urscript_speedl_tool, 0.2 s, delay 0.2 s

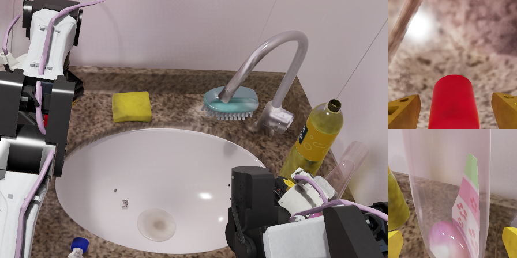R 406 772 579, 81 26 52, 55 -5 -83, 89. L -66 834 752, 1 100 3, 62 -3 78, 62. Camera 856, 18 72 67, 97 -25 0

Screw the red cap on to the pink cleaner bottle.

speedl(in_tool([0.000, 0.007, 0.024, -0.04, 0.02, -0.01]), a=5) # right
rq_move(17) # right
speedl(in_tool([0.001, 0.000, 0.011, -0.01, -0.03, 0.00]), a=5) # left
rq_move(90) # left
